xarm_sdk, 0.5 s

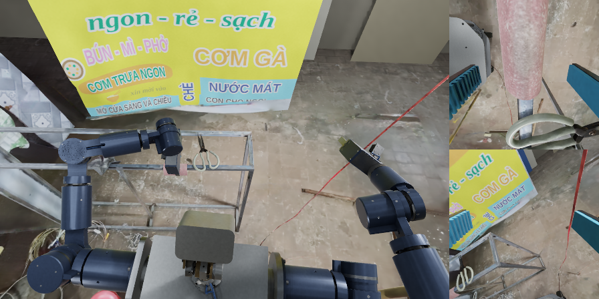R 384 -404 1343, 80 0 -60, -31 -85 -42, 92. L 444 187 1027, 6 1 -100, 99 9 6, 79. Camera -82 -36 2047, 52 3 -85, 9 -100 2
right.set_servo_cartesian([383.8, -404.4, 1342.9, -145.2, -43.1, -45.4])
right.set_gripper_position(847)
left.set_servo_cartesian([444.2, 186.9, 1027.1, 176.3, 0.0, 95.1])
left.set_gripper_position(730)

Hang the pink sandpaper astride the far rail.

right.set_servo_cartesian([383.8, -404.4, 1342.8, -145.2, -43.0, -45.4])
left.set_servo_cartesian([446.5, 186.0, 1001.4, 176.0, 0.0, 94.8])
left.set_gripper_position(679)
